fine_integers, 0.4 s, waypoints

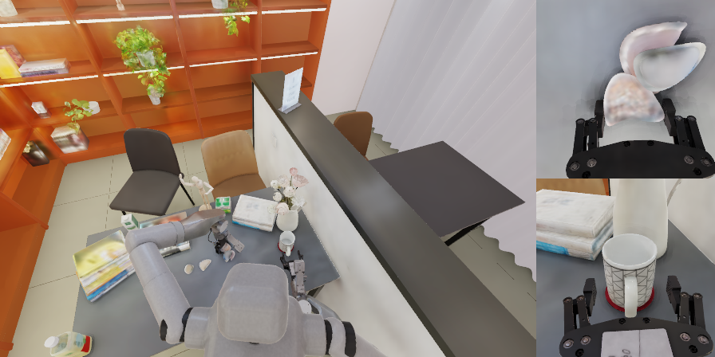R 351 -129 123, 97 17 -16, 17 -98 1, 69. L 411 224 15, 0 0 -100, -91 42 0, 56. Camera -97 -16 1176, 66 2 -75, 7 -100 3
35081,-12901,12298,-23025,-2076,-19633,6869,41129,22429,1502,16853,-26487,62,5577

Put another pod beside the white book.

35081,-12901,12299,-23027,-2068,-19625,6978,41906,22790,1768,16833,-26495,52,1518
